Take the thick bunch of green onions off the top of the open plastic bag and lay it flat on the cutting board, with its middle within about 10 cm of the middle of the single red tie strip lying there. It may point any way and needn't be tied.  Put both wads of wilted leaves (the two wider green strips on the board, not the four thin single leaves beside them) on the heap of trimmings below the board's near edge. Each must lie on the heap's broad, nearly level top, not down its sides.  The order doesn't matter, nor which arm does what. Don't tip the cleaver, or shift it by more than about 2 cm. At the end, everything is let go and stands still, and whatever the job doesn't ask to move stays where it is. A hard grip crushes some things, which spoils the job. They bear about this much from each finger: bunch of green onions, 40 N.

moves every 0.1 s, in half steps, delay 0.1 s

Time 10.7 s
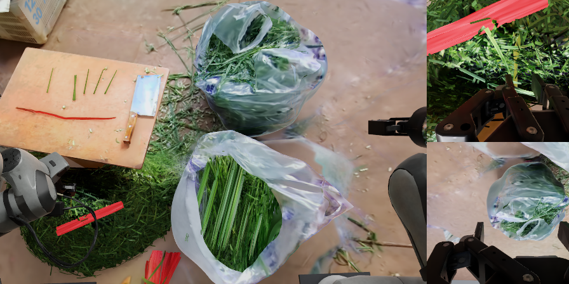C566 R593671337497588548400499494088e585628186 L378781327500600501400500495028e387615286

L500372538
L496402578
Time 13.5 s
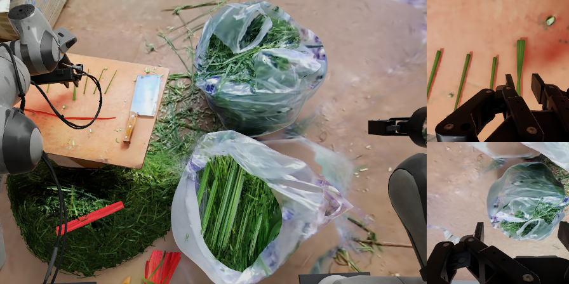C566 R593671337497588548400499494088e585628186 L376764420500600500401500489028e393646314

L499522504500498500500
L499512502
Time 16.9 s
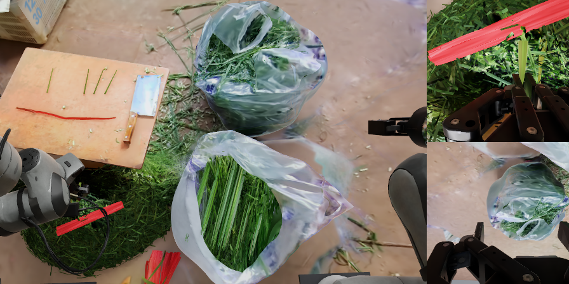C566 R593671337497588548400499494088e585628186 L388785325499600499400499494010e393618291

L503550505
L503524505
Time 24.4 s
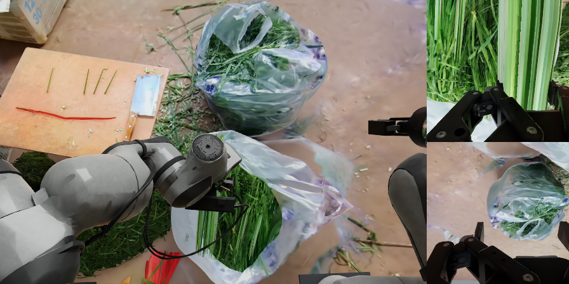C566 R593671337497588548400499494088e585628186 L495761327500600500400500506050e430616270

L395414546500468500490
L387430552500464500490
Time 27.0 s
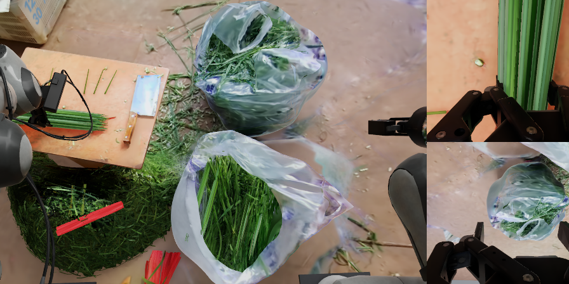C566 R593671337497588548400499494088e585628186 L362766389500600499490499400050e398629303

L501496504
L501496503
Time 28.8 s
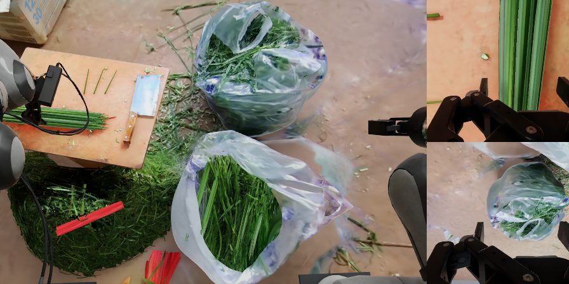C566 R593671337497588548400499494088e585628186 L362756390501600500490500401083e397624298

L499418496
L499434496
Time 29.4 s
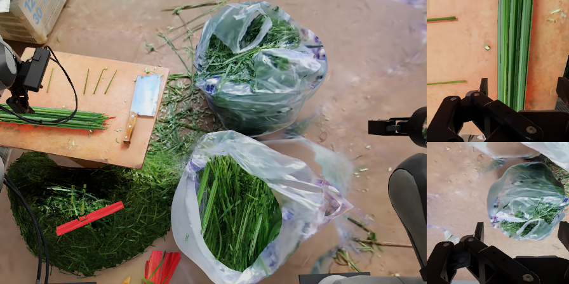C566 R593671337497588548400499494088e585628186 L363738390501600500490500401083e396617290

hold
hold
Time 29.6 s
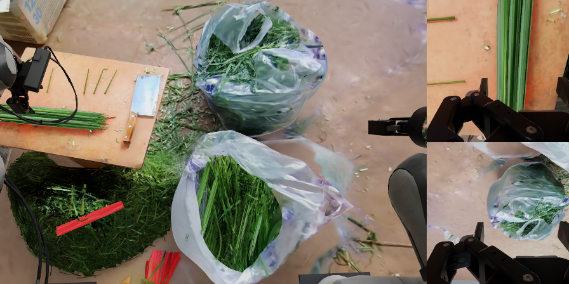C566 R593671337497588548400499494088e585628186 L363739390501600500490500401083e396617290

hold
hold
hold
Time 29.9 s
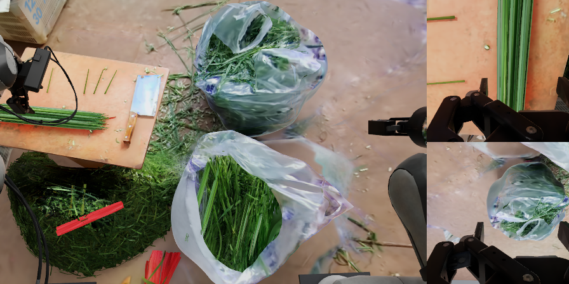C566 R593671337497588548400499494088e585628186 L363739390500600500490500400083e396617290

hold
hold
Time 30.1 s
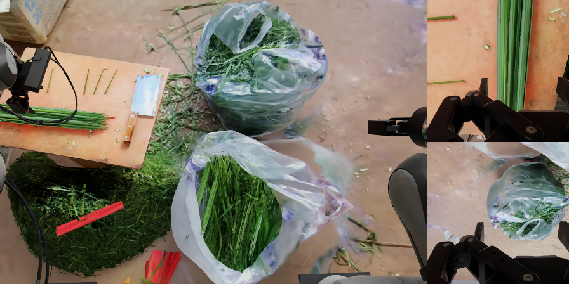C566 R593671337497588548400499494088e585628186 L362739390500600500490500400083e396617290

hold
hold
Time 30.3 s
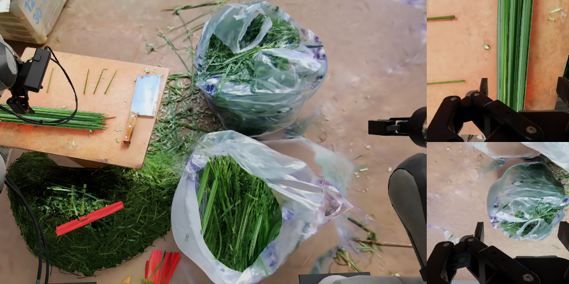C566 R593671337497588548400499494088e585628186 L362739390500600500490500400083e396617290

hold
hold
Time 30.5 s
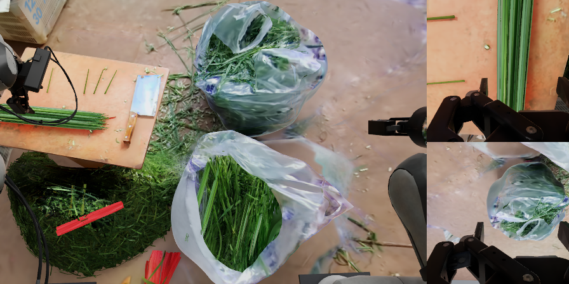C566 R593671337497588548400499494088e585628186 L362739390500600500490500400083e396617290

hold
hold
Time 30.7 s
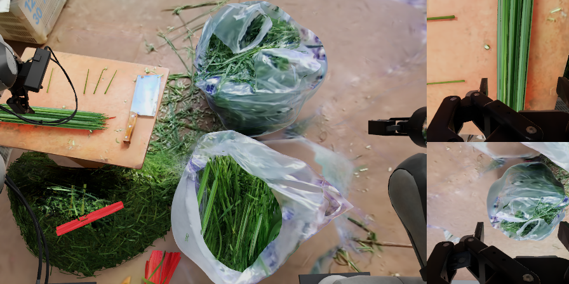C566 R593671337497588548400499494088e585628186 L362739390500600500490500400083e396617290

hold
hold
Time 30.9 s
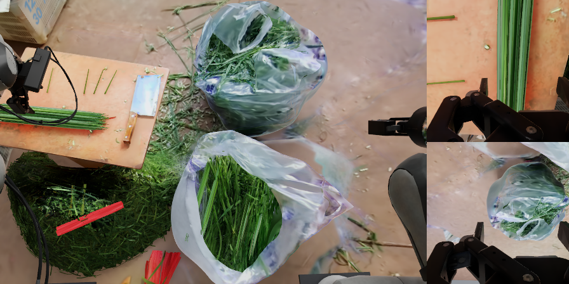C566 R593671337497588548400499494088e585628186 L362739390500600500490500400083e396617290

hold
hold
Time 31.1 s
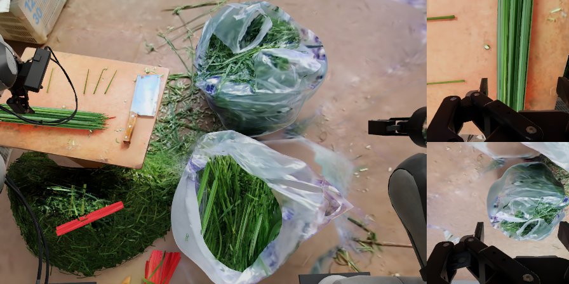C566 R593671337497588548400499494088e585628186 L362739390500600500490500400083e396617290

done
